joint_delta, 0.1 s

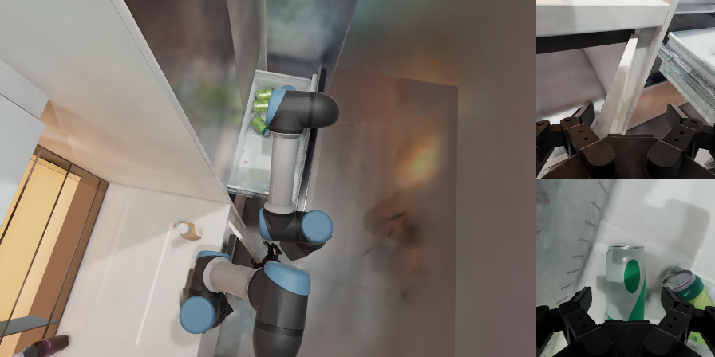R joints -220 -35 100 -152 -89 163, 549 -527 617, -2 5 -100, 40 92 4, 82. L joints -317 -54 145 -130 -61 -170, 69 -32 714, 82 11 -56, 25 -95 17, 85. Camera -15 -25 2083, 24 -17 -96, -58 -81 0

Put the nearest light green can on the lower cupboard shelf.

R533474486529520423500 L498504497485529529500
